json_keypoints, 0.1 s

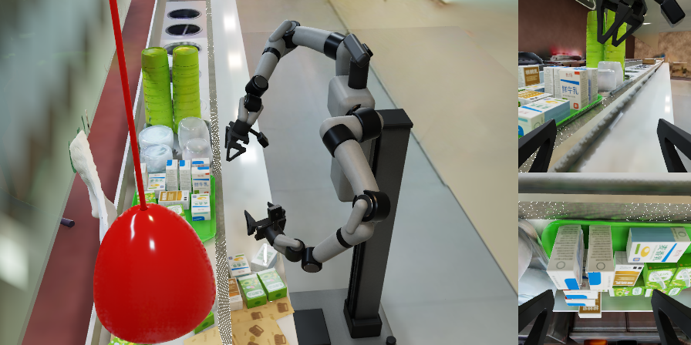R 403 -45 297, 45 0 -89, -1 100 0, 79. L 322 166 203, 38 -89 26, -92 -39 2, 83. Camera 464 1584 1324, -8 -82 -56, -99 10 0
{"right": {"points": [348.7, -45.8, 404.2, 403.1, -95.0, 297.1, 402.4, 4.2, 297.0]}, "left": {"points": [275.7, 272.1, 171.8, 274.7, 145.6, 203.8, 369.1, 186.1, 202.2]}}

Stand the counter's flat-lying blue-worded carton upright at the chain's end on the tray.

{"right": {"points": [341.8, -48.1, 403.6, 394.6, -98.1, 296.0, 394.4, 1.5, 295.7]}, "left": {"points": [275.8, 272.1, 171.9, 274.5, 145.4, 204.0, 369.8, 186.5, 202.3]}}
